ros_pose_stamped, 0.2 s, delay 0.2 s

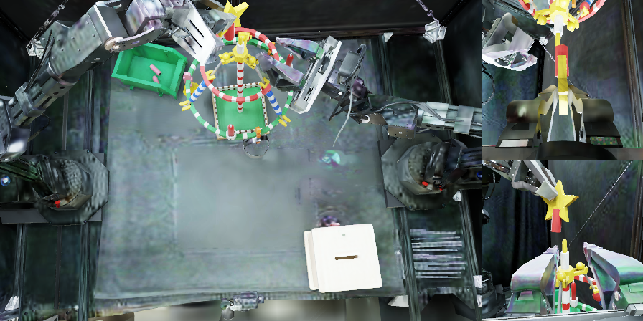R 174 -64 409, 44 83 34, 88 -48 4, 28. L 200 27 490, 45 -70 -56, 83 56 -4, 9. Camera -165 19 1052, 21 -1 -98, -4 -100 0
right_pose: {position: {x: 0.1741, y: -0.0641, z: 0.4092}, orientation: {x: -0.486, y: -0.310, z: -0.709, w: 0.407}}
right_gripper: {position: 0.0278}
left_pose: {position: {x: 0.2004, y: 0.0267, z: 0.4899}, orientation: {x: 0.407, y: 0.785, z: -0.233, w: 0.405}}
left_gripper: {position: 0.0094}

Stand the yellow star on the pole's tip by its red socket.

right_pose: {position: {x: 0.1741, y: -0.0642, z: 0.4094}, orientation: {x: -0.485, y: -0.309, z: -0.709, w: 0.408}}
right_gripper: {position: 0.0292}
left_pose: {position: {x: 0.2009, y: 0.0110, z: 0.4914}, orientation: {x: 0.425, y: 0.754, z: -0.244, w: 0.437}}
left_gripper: {position: 0.0000}
